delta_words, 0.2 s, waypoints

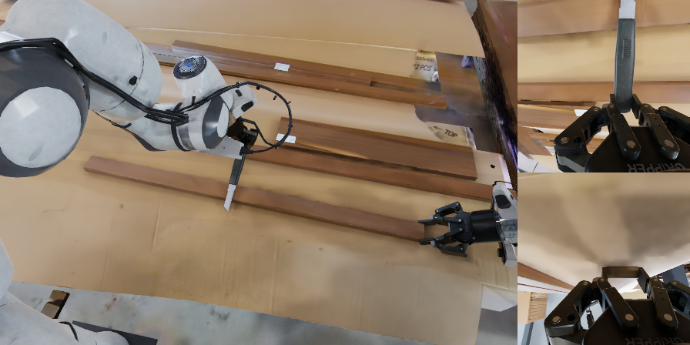R 419 794 366, -74 64 19, -24 1 -97, 49. L -51 718 598, 25 94 21, -93 17 34, 28. Camera 812, -1 82 58, 100 1 0

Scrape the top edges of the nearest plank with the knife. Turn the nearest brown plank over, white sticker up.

R left 2 down 3 near 1 tipaway 0 close 40 L right 41 down 3 near 9 ccw 3 tipright 2 close 28
